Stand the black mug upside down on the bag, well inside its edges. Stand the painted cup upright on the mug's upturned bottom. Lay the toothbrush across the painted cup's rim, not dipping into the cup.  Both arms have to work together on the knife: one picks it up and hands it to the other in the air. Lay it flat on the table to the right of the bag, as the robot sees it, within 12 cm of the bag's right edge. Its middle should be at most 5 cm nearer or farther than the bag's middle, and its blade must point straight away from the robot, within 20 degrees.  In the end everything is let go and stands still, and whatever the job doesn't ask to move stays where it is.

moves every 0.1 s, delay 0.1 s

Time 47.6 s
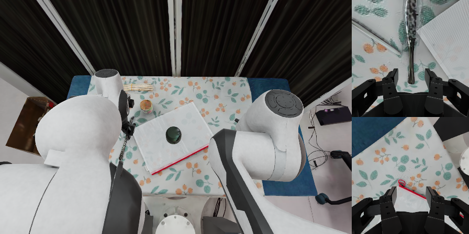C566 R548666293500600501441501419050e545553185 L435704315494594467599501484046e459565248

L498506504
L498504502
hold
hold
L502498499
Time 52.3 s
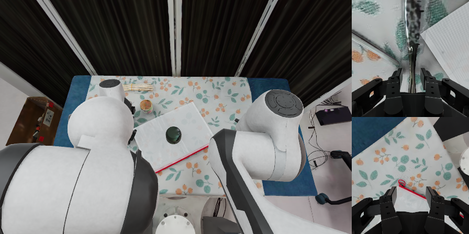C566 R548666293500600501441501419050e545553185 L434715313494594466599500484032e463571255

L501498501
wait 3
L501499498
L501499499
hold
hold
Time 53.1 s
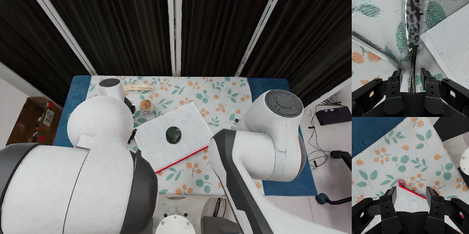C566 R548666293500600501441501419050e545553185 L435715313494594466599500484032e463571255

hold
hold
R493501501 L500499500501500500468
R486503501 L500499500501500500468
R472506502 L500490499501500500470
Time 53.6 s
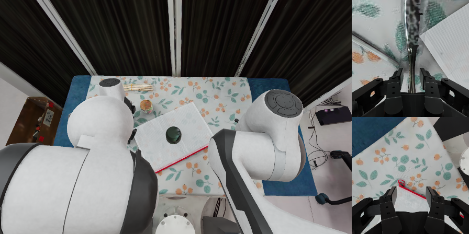C566 R548667293500600501442501419050e545553185 L435715313495594466599500484023e463571255

R459509503 L500481499501500500484
R460508504 L500480499500500500484
R456508507501502502500 L500466498500499501484
R455509509501502503500 L500455497
R453510510501502504500 L501448497
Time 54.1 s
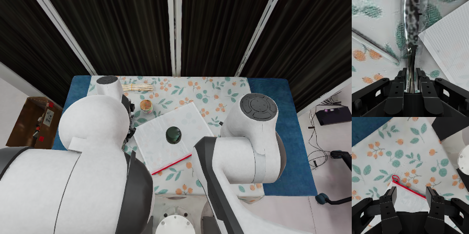C566 R538668292503600500443502418050e544553186 L435711314496594466599498484016e461568252

R448512510500502504500 L510445495501493502490
R444513509500502504500 L517446493501487502490
R449512509500502504500 L518455492500486502490
R447512509500502504500 L521468490500484502490
R446512509500502504500 L522480489500482503490
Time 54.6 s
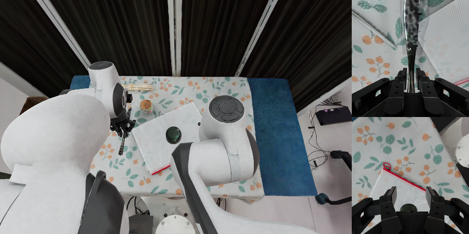C566 R523672293503600501443502418050e544552191 L440694315500594466600498494016e455560243

R452511508500502504500 L519489489499484504490
R450512508500502503500 L523493488499481503490
R449512509 L528494487499478502490
R460510509 L523496488500482501490
R463509509 L526495488500480501490
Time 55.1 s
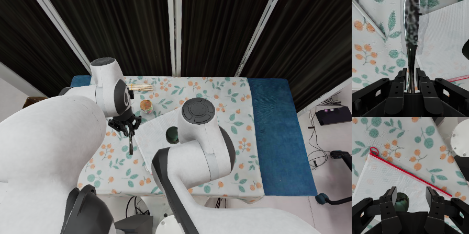C566 R508675293501600501442501419050e544551198 L448689314505594466599500515016e453558239

R466509510 L529494488500477500490
R471508510 L534493488500473500490
R474507510 L538492488500472500490
R482506509 L539493488501472500490
R488504509 L539493488501472500490
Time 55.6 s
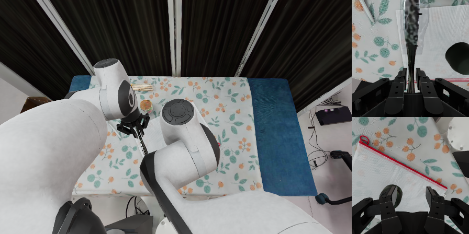C566 R498677293501600500442501419050e545551205 L458687312514594468591501542016e452556236

R493503509 L539494488501471500490
R494502509 L539494487501471500490
R494502509 L539493487501471500490
R494502508 L538492487501473500490
R494503507 L529493488501479499490
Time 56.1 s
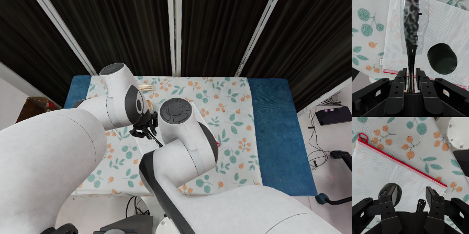C566 R497677294500600501442501419050e546551208 L472685311523594475572501569016e449554231

R495503504 L522489487501486499490
R497502502 L515487488501490499490
L511485488500493499490
L509486489501495500490
R502499500 L506488488501496501490
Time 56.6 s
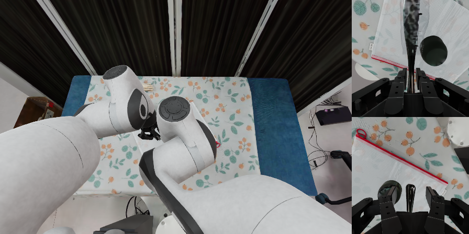C566 R495678296499600500441500419050e547551211 L479681309528594478561500579016e444552228

R502499499 L505489488500497502490
R502499499 L505491488500497502490
R502499499 L504491488
R502499499 L504492488
R502499499 L502495488
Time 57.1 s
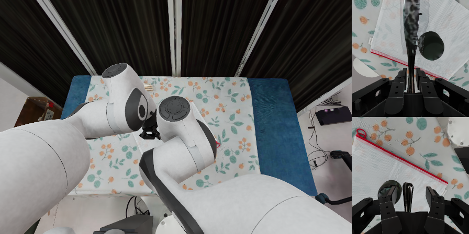C566 R495678296499600500441500419050e547551211 L481677308529594480559499580016e440552225

R502499499 L501497489
R502499499 L500499489
R502499499 L499500490
R502499499 L499500490
R502499499 L499500490
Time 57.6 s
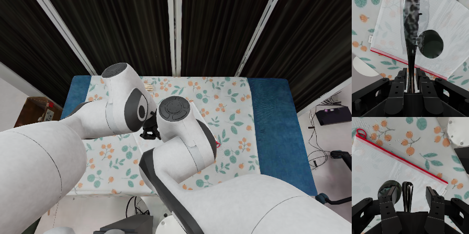C566 R495678296499600500441500419050e547551211 L482676308529594480559499581016e439551224

R502499499 L500499491
R502499499 L501499494
R502500498 L500499498
R502501498
R501501498 L498501503
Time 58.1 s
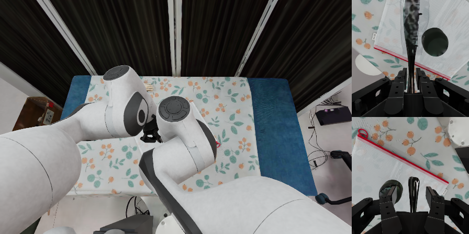C566 R495678296499600501441501419050e547551210 L482676305527594479559501581016e437551223

L498502503
L499502502
L500501502
L500501501
hold
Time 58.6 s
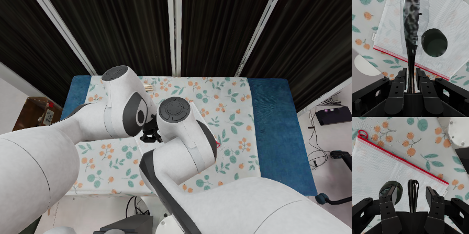C566 R496678296500600501441501419050e547551210 L482676305528594480558500581016e436551223

L499501501
L499501502
L499501501
L500501501
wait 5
R498500498
R497500496
R497500497
R498500497
R499500498
hold
R500500499499501500460 L500499502
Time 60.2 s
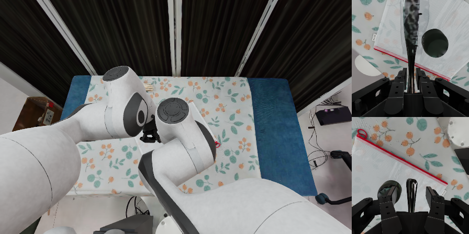C566 R495678295500600501442501419050e546551210 L482676305527594479558501581016e437551223

R500500499499501500460
R500500499499501500460
R500500499500501500467
R500500499500500500481
R500500499500500500481
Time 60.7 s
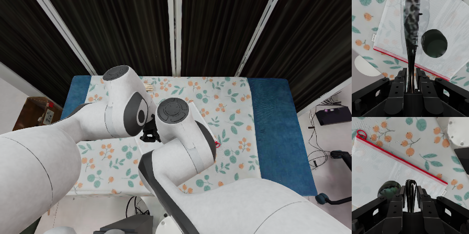C566 R495678295500600501441501419019e546551210 L482676306527594480558501581016e437551223

R500500499500500500481
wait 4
L500500500500500499524
L500500500500500499524
L500500500500500499524
L500500500500500499515
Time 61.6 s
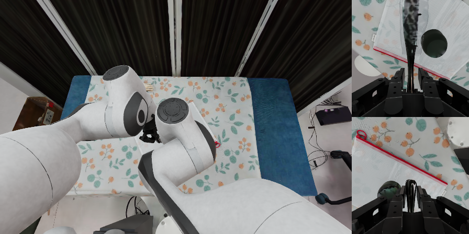C566 R495678295500600501441501419019e546551210 L482676306527594480558501581030e437551223

hold
hold
hold
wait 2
L501501498
L501501498
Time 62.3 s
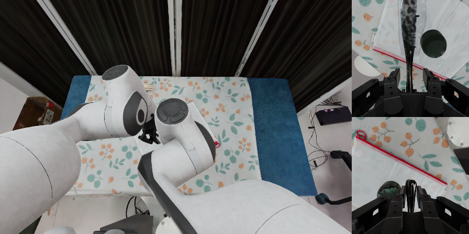C566 R495678295500600501441501419019e546551210 L482676306527594480558500581040e437551223

L501501498
L497490501
L494480503
R507505498 L488471513502505501540
R513511494500502501490 L482464523504511502540
